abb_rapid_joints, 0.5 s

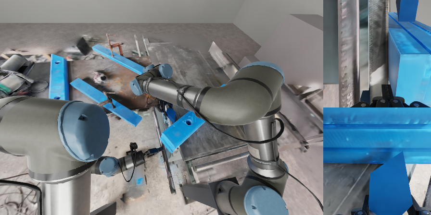R joints -55 -135 -72 -107 91 -178, 514 -177 43, -60 -37 -71, -52 85 0, 51. L joints -104 -139 -136 -81 -25 86, 299 -89 -19, 20 -98 4, 0 4 100, 0. Camera 149 9 705, 52 -18 -84, -19 -98 9
T_ROB_R: MoveAbsJ [-55.4,-135.0,-72.1,-106.6,91.1,-177.8], vmax, fine, tool0;
T_ROB_R: g_MoveTo 51.1;
T_ROB_L: MoveAbsJ [-104.4,-138.5,-136.3,-81.0,-25.0,86.0], vmax, fine, tool0;
T_ROB_L: g_MoveTo 0.0;

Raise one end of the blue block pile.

T_ROB_R: MoveAbsJ [-55.4,-135.0,-72.5,-106.2,91.1,-177.7], vmax, fine, tool0;
T_ROB_R: g_MoveTo 10.2;
T_ROB_L: MoveAbsJ [-109.5,-138.6,-133.1,-83.9,-30.1,86.0], vmax, fine, tool0;
